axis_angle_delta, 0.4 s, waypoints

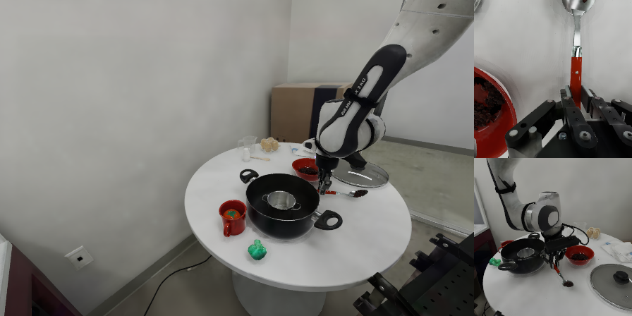R 523 -96 42, -2 -1 -100, -79 61 1, 16. Camera 137 403 501, 82 -33 -47, -40 -91 -7

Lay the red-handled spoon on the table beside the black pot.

position: -0.3 0.0 -2.1; rotation: -0.48 0.73 0.48 0.1; gripper: 0.0
